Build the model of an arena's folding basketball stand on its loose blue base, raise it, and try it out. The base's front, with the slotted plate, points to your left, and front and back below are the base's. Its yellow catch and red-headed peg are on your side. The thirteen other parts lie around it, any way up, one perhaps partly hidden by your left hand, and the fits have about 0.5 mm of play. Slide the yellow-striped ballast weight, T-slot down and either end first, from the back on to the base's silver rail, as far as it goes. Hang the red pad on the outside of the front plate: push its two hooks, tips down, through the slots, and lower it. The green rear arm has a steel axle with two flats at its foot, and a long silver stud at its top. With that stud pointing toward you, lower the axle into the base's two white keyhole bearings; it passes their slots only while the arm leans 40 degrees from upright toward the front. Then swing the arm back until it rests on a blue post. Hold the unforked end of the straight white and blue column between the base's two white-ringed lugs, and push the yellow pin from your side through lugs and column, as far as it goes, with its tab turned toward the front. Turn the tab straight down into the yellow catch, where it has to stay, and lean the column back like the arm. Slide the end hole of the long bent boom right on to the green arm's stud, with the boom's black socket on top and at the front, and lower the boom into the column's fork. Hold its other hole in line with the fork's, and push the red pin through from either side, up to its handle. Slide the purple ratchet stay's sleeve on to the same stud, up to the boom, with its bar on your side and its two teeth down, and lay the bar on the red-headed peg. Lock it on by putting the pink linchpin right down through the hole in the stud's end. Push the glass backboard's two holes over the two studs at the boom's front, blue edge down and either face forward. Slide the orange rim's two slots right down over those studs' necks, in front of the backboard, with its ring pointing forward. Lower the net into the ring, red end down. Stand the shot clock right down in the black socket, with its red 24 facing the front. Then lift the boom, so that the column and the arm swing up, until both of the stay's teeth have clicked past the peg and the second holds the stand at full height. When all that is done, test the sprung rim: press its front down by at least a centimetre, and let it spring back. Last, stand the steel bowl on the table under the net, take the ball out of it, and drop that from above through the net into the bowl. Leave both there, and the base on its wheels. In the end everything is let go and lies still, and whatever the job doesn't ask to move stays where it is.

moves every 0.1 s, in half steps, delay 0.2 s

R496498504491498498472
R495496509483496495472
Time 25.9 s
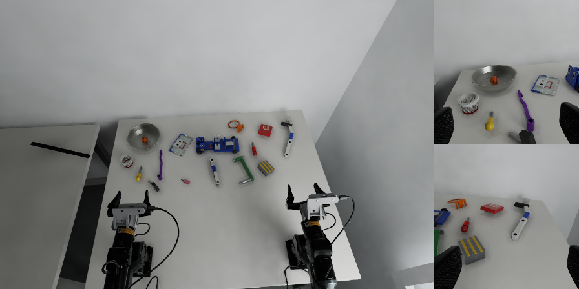C555 R577714353498520598600491504094 L423711344495516599600506504094

R488492519471494490485
R484478526467490486500
R478476545458484481500
R473482559449480479500
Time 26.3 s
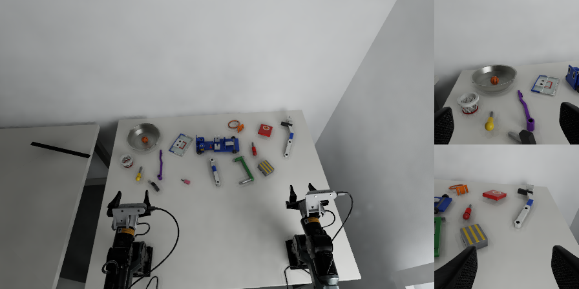C555 R575716354496535594599490508067 L423711344495516599600506504094

R467498575444476479500
R462510584441472482500
R455534592441468485500
R455548594441468487500
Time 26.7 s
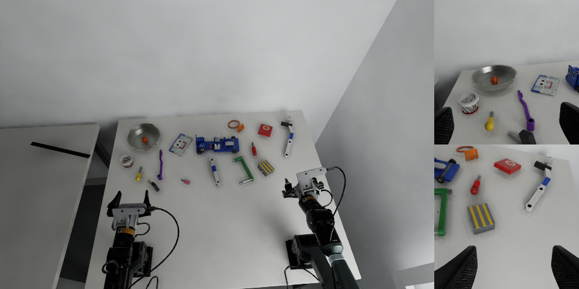C555 R570717364491564576596484524067 L423711344495516599600506504094

R454564590446468491500
R453576582447470496500
R457568563457472499500
R457562548463476502500
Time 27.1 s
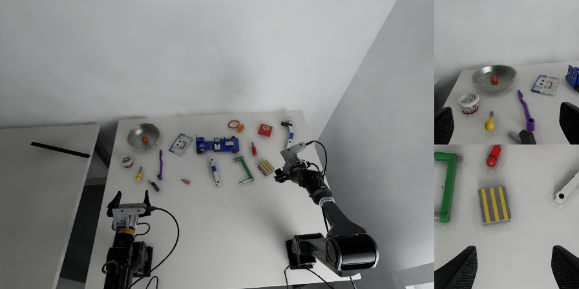C555 R565729379487586549589489544067 L423711344495516599600506504094

R462548530473480503500
R466536520478484504500
R471524511488488505500
R473516506493492505500
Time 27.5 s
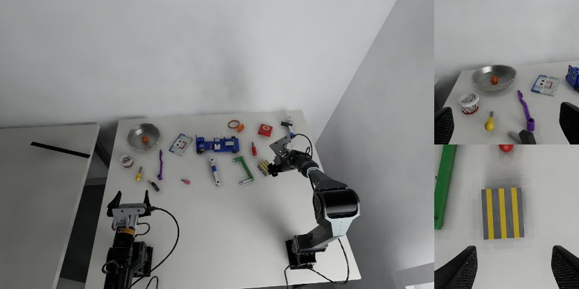C555 R561742386484594531584497554067 L423711344495516599600506504094

R479500500497494506500
R484484499500496506500
R486476498500496506500
R487474496
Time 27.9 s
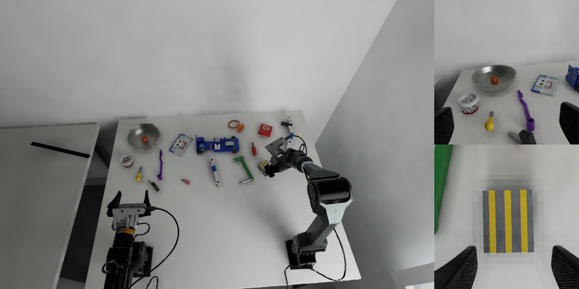C555 R559747387483595527583499556067 L423711344495516599600506504094

R486472498
R486472495
R487474494
R491480495
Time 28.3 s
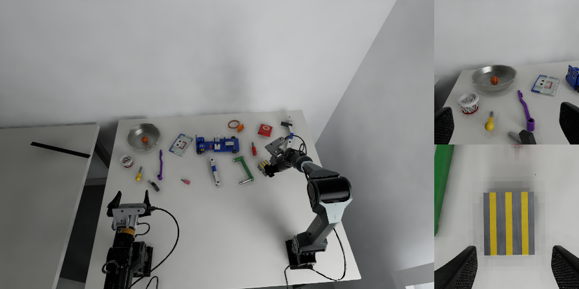C555 R559747388482595527583500556067 L423711344495516599600506504094

R494486497
R499494499
hold
hold
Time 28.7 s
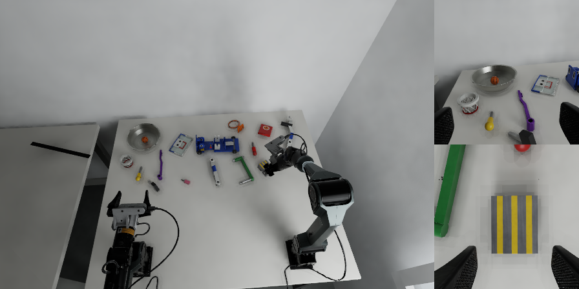C555 R558744387481594527582501557067 L423711344495516599600506504094

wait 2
R497510503
R496520507
R496526510
R498534514501502499500
R499528510
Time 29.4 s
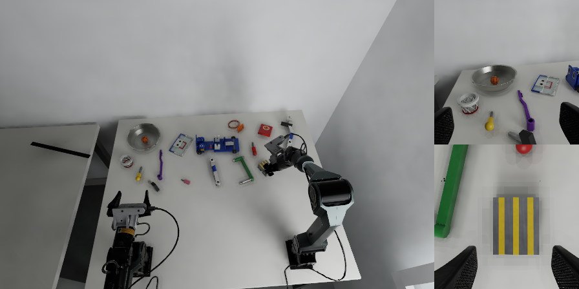C555 R557745387480594527582501557067 L423711344495516599600506504094

R499528510
R500530506
R499532504
R499530504
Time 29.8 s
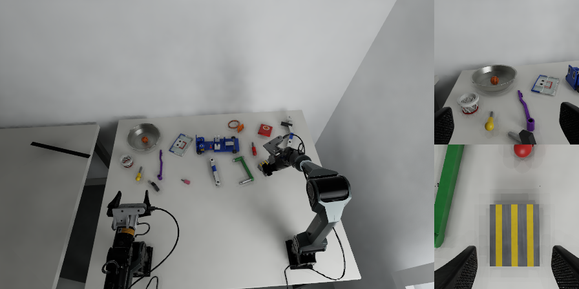C555 R556747389480594528582500557067 L423711344495516599600506504094

R500530503
R500530503
R501526501
R503522500
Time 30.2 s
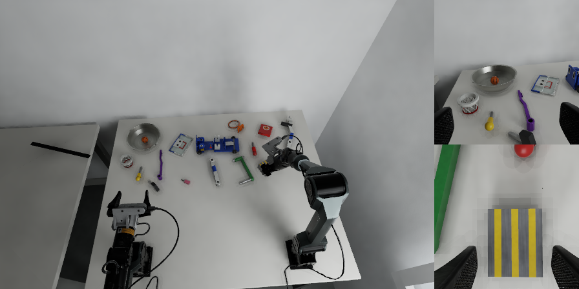C555 R556751390480594528582500557067 L423711344495516599600506504094

R504516498
R504514498
R504514496
R504514496
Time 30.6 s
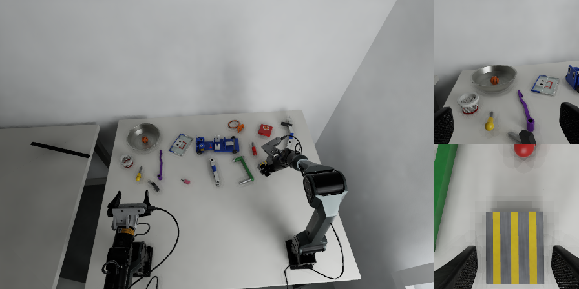C555 R555752391480594528582500557067 L423711344495516599600506504094

R503512497
R501506499
hold
hold
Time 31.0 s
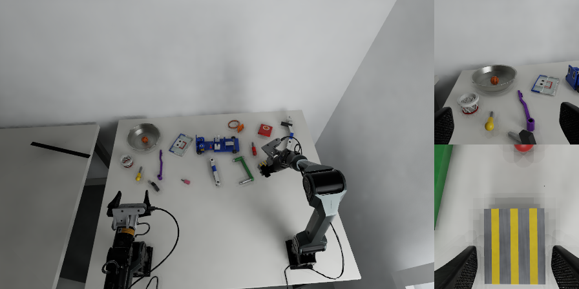C555 R556753390481594528583500556067 L423711344495516599600506504094

R500500500500500500460
R500500500500500500460
R500500500500500500460
R500500500500500500460
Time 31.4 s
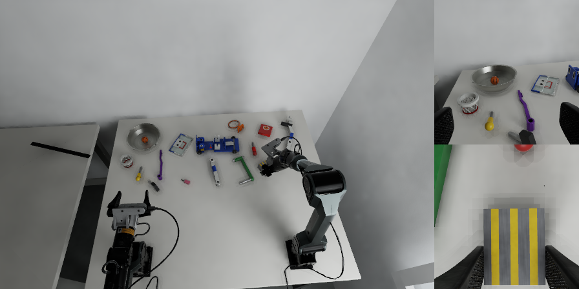C555 R556753390481594528583500556050 L423711344495516599600506504094

R500500500500500500460
R500500500500500500460
hold
hold
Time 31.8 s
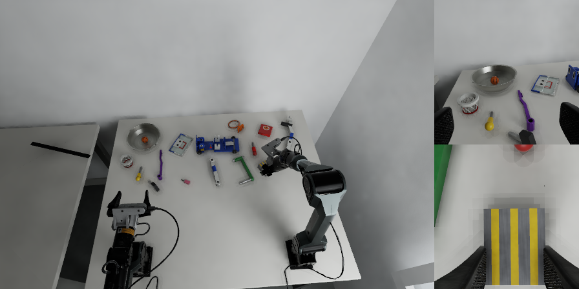C555 R556753390481594528583500556048 L423711344495516599600506504094

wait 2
R500486500 L510488509497504497500
R499470501 L519476520495510493500
R497448506 L536458541494516489500
R493426510503502500490 L548432557496522483500
R484402539511508502490 L569416584498526479500
R475382572522514506490 L585418603494528473500
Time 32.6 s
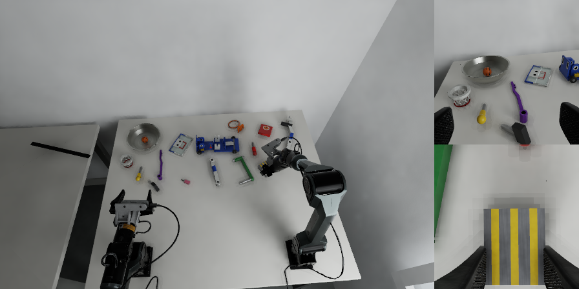C555 R556752388482596523583503556048 L427712348502526597600504497094

R459378593524518503490 L599436617493528472500
R448380596523518499490 L607452621492526474500
R438392587519518491490 L615474617492524474500
R435406578516518485490 L618486612493524475500
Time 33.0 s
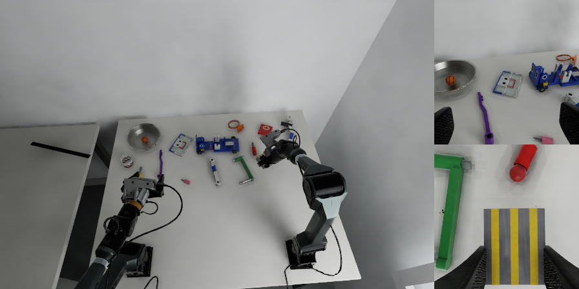C555 R550739398484594529587500549048 L441706364520535592598492482094

R433422577518524484490 L621504601495524476500
R435428581522530485490 L622512594495522476500
R442458585521538495490 L625522583495520479500
R449484589520542505490 L623528576493518478500
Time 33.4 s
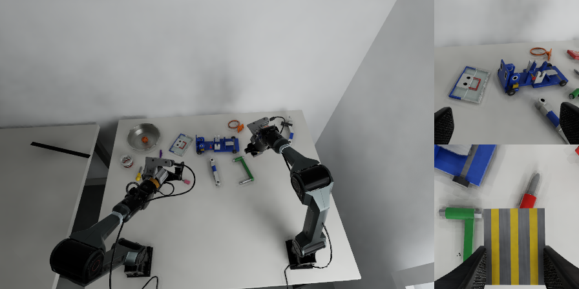C555 R540735406495595530591492541048 L457713378533543584594482472094

R474478568519530506490 L614528562498516479500
R495460547519516503490 L606526553498514479500
R505436534520506502490 L590514541502512480500
R503420532523500502490 L580504534503510481500
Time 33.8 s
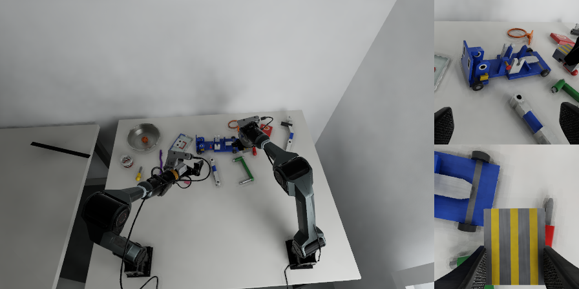C555 R532743414503596529597490523048 L474728387544550575590473465094

R502418534523498502490 L567490528505506483500
R503420532521498500490 L559480527506504484500
R496454540517510505490 L551472524508504483500
R488496543512520511490 L545466525509502484500
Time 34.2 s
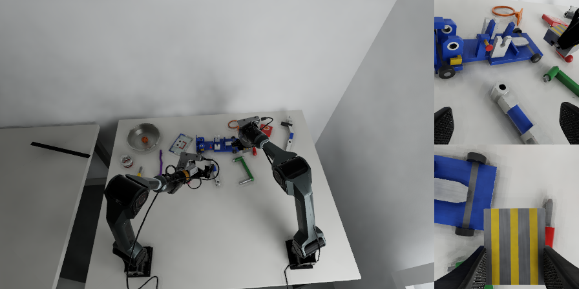C555 R532741416503595532597489522048 L486740389550553568587468462094

R486534539502524513490 L532454524511500485500
R486562533498524511490 L525442523512500487500
R484560526498518509490 L520434523513498485500
R481544521499516510490 L517432523515498486500
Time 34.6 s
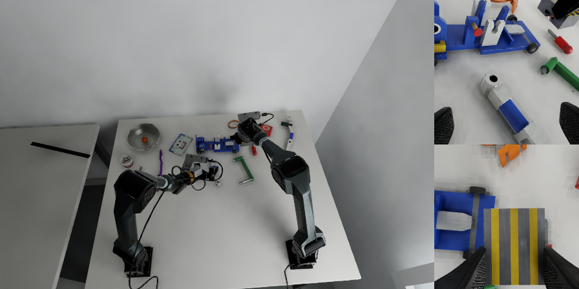C555 R530742422503594534599493511048 L489745389552554566586466461094

R475520518502508507490 L517432523515498486500
R468502514505504507490 L517432523514498488500
R472494510506500505490 L514440518512498489500
R482492505 L509454511510498492500
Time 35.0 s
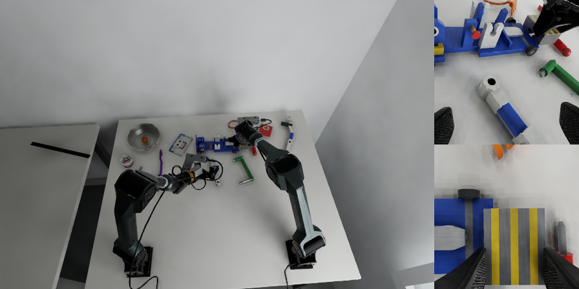C555 R528749424504595532600495503048 L490742391553552567585464461094

R489494503 L503476506504498496500
R493494505 L500490503
R495494506 L500496503
R495494506
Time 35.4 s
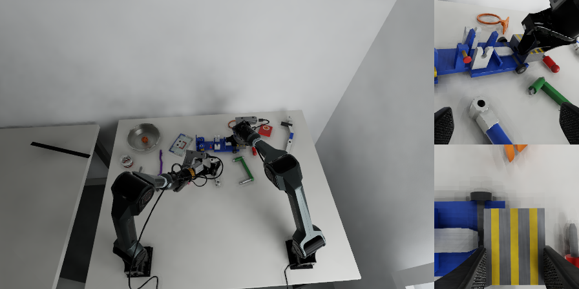C555 R526749423503594533600496503048 L491737392554548569584463460094

R496496504
R497496503
R499496501
hold
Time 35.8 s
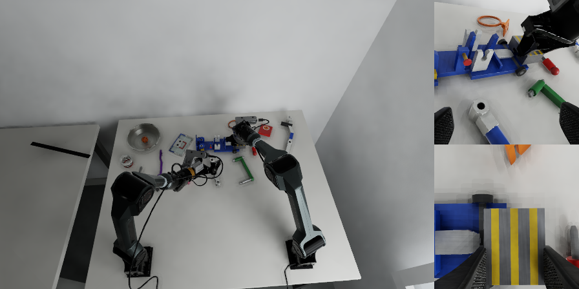C555 R525749424502594534600496503048 L491737392554547570584463460094

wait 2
R497500500
R494502497
R493504499
R490508499
R493506499
R496506499
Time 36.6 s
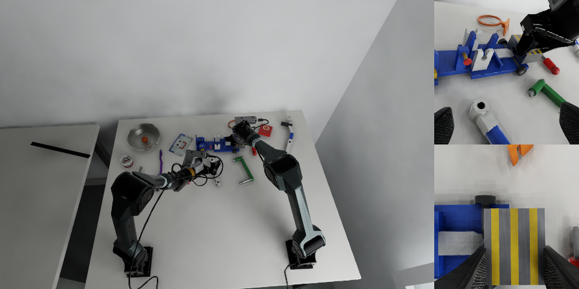C555 R525749424502594534600497503048 L491737392554547570584463460094

R500506500
R500506500
R500506500
R500506500
R500506500
R500504500
hold
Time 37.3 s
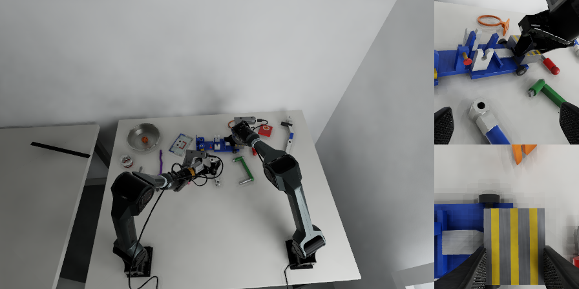C555 R524749424502594534600497503048 L491737392554547570584463460094

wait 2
R503502503
R504506501
R501506501
R497504500
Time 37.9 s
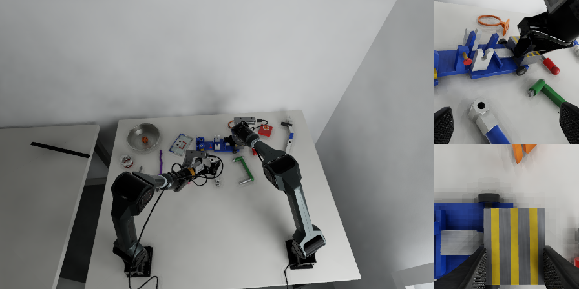C555 R524750424502594534600497504048 L491737392554547570584463460094

R494504497
R491504498
R487504496
R488504495
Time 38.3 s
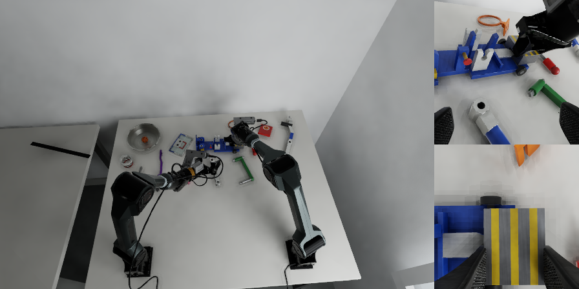C555 R523750425501594535600497504048 L491737392554547570584463460094

R488504495
R488504495
R487504494
R484504494
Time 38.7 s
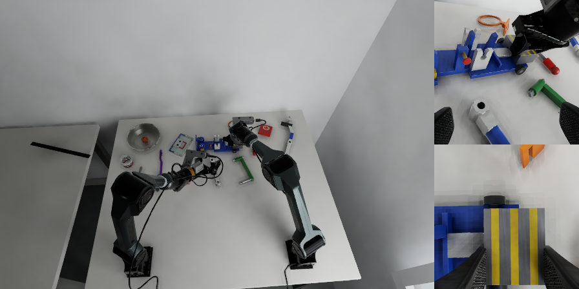C555 R522750425502594535600497503048 L491737392554547570584463460094

R487504494
R490504493
R494504492
R497506492
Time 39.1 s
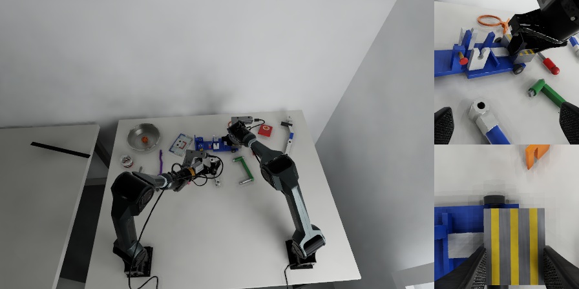C555 R521750425502593535600497503048 L491737392554547570584463460094

R497504492
R497504492
R497504494
R497504494
R500504494
R501504496
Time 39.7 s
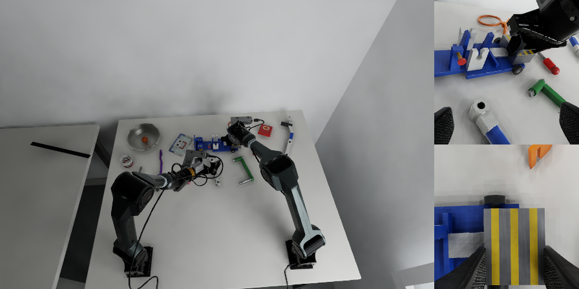C555 R520750425502594535600497503048 L491737392554547570584463460094

R503504497
R503504497
R503504497
R503504497
R504502498
R501502499
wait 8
R506500500
R507496501
R509494502
R509492502
R510494504
R513496504500498500490
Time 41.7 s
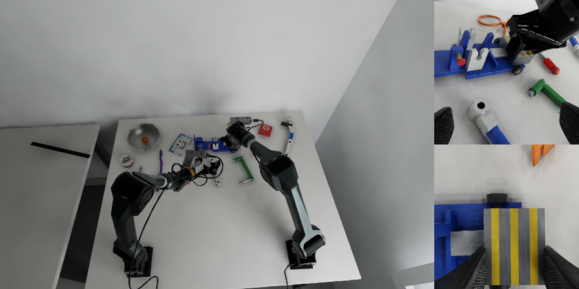C555 R519750424502594535600497503048 L491737392554547570584463460094

R516498503
R517498505500496500490
R516498506
R516498506
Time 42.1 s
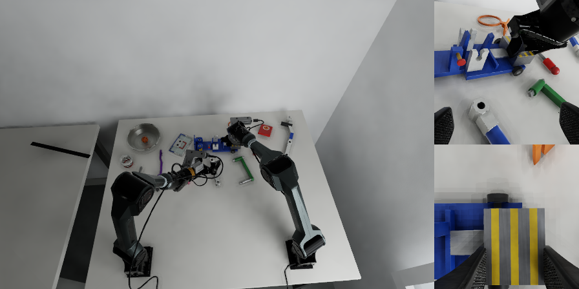C555 R520750424501594534600497505048 L491737392554547570584463460094

R514498505
R514498505
R513498506
R510498507
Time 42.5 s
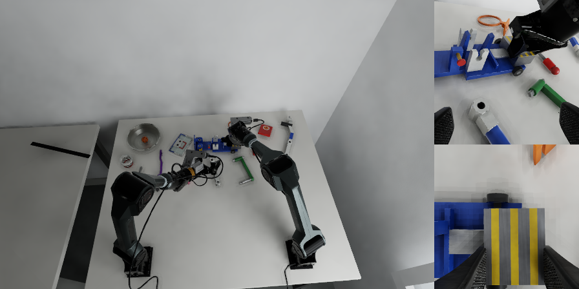C555 R520750424500594534600497506048 L491737392554547570584463460094

R507498507
R504498504
hold
hold
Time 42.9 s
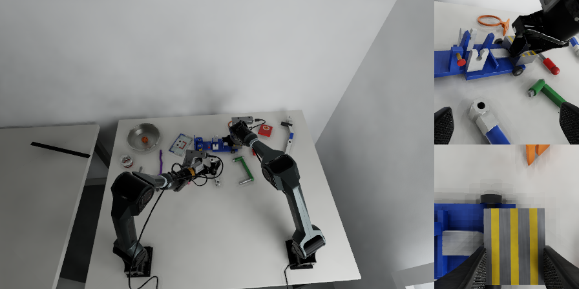C555 R521750424501594534600497506048 L491737392554547570584463460094

hold
R500502500
R503504500503502500490
R503506500
R504506498
R499506499
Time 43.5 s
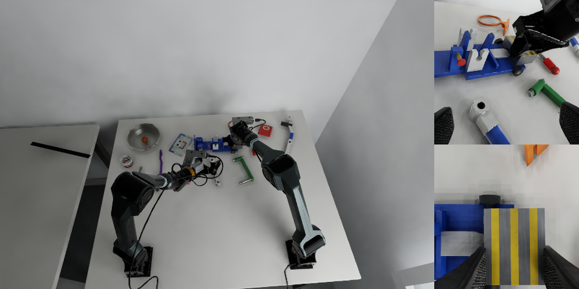C555 R522750424500594534600498505048 L491737392554547570584463460094

R494506497
R491506498
R486506498
R483506498
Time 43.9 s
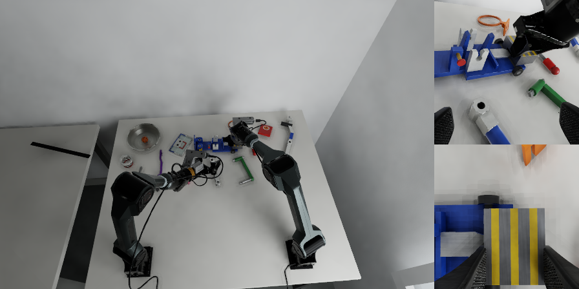C555 R522750424500594535600498504048 L491737392554547570584463460094

R479506497
R476506497
R472506499
R470506497
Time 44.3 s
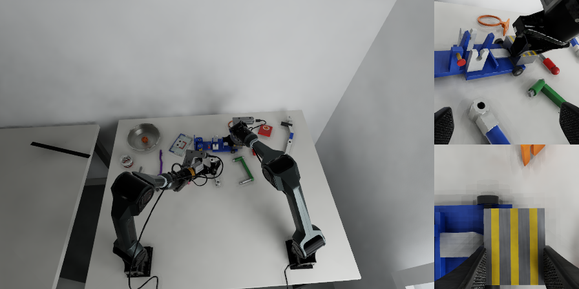C555 R522750424501594535600497503048 L491737392554547570584463460094

R467506497
R471506496
R476506497
R477506496
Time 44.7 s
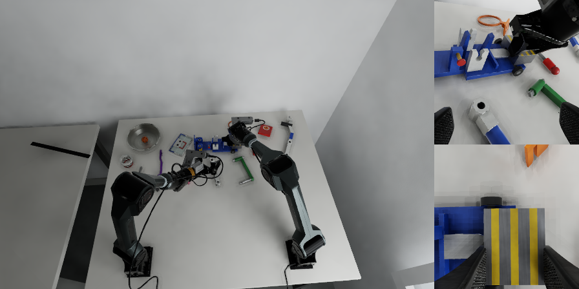C555 R521750425502594535600497503048 L491737392554547570584463460094

R479506497
R479506497
R479506497
R479506497
R483504498
R490504499
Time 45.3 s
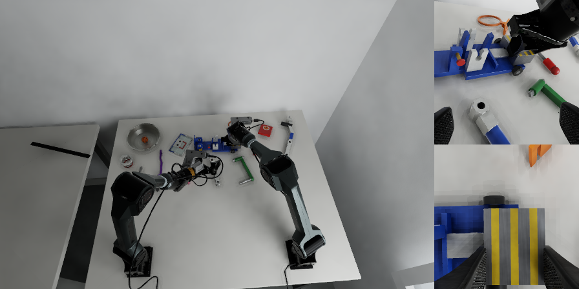C555 R519750424502594535600497503048 L491737392554547570584463460094

R499504499
R503504500
R503504500
R503504500
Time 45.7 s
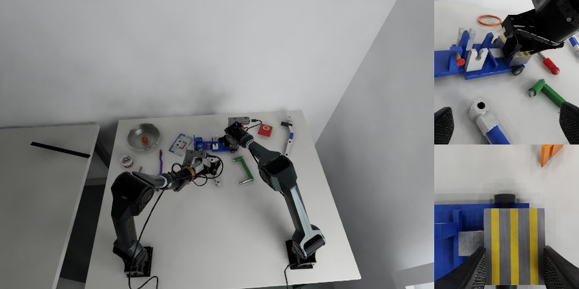C555 R517750424501594535600497504048 L491737392554547570584463460094

R503504500
R503504500
R503504500
R503504500
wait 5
R499500499500500500520
R500496500500500500520
R500496500500500500517
R503498497
R506498497
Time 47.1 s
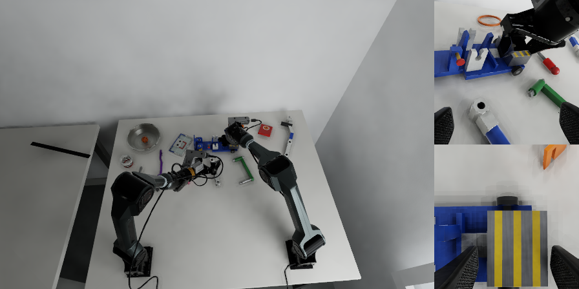C555 R517750425500593536600498505066 L491737392554547570584463460094

R506498497
R506498497
R506498497
R506498497
R506498497
R506498497
R504498498
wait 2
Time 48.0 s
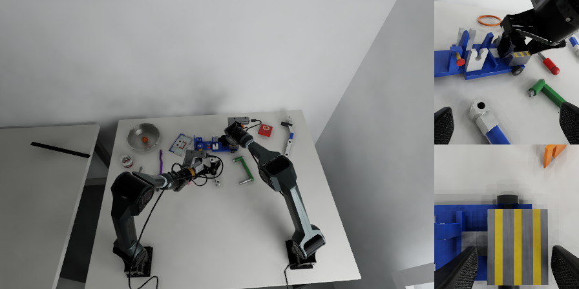C555 R517750424501593536600497505067 L491737392554547570584463460094

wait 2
R501486496
R501474490
R496468486
R489466482
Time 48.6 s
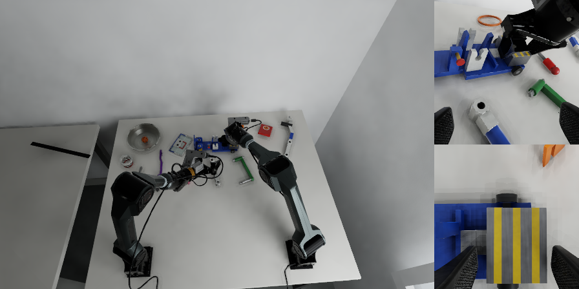C555 R517749424501594535600497504067 L491737392554547570584463460094

R481478480499498501500
R473490479496498502500
R479496484
R484496491
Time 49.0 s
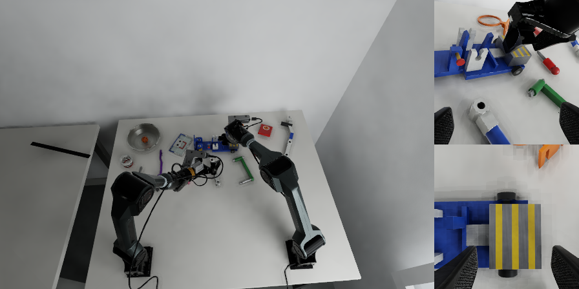C555 R517745422501594535600497504067 L491737392554547570584463460094

R490500493
R496502496
R497502497
R497502497
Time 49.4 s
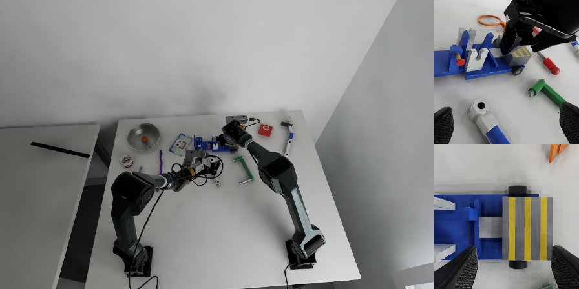C555 R514744421500594534600498505067 L491737392554547570584463460094

R497502497
R497502497
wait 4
R500500500500500500522
R500502500500500500522
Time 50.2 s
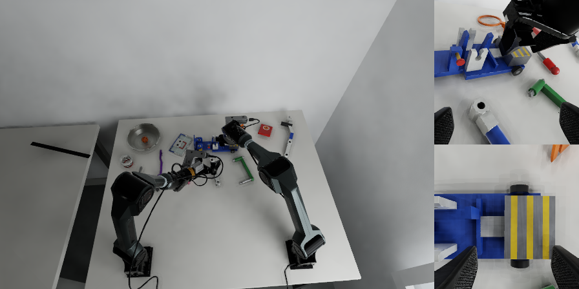C555 R514744421500594534600498505067 L491737392554547570584463460094

R500500500500500500511
hold
hold
hold
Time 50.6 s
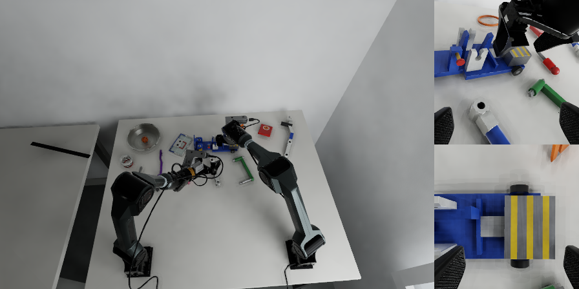C555 R514744421500594534600498505088 L491737392554547570584463460094

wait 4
R501506501
R502510504
R500514506
R502518507
R500522508
R501522511
R499520513
R501520514
